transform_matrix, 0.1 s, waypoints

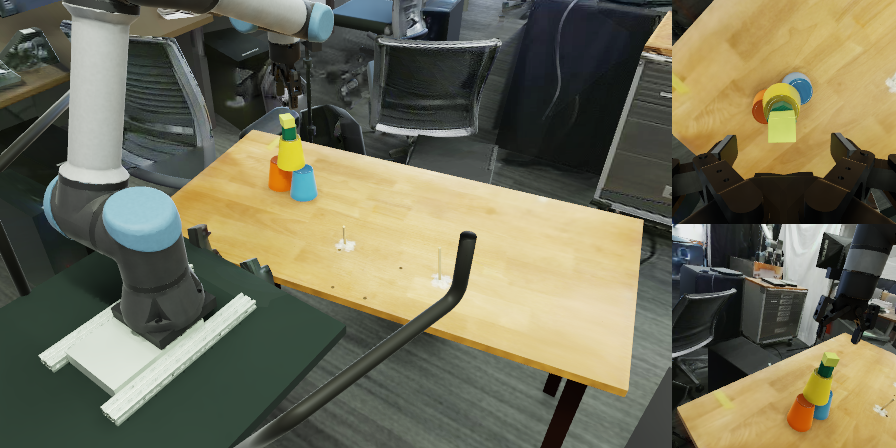R 585 182 276, -2 0 -100, -48 -88 1, 85. Camera -427 -711 909, 64 47 -61, 59 -81 0
matrix: 0.877 -0.481 -0.015 0.585 -0.481 -0.877 0.002 0.182 -0.014 0.006 -1.000 0.276; gripper: 0.085

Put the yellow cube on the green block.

matrix: 0.879 -0.477 -0.005 0.586 -0.477 -0.879 -0.002 0.182 -0.003 0.004 -1.000 0.299
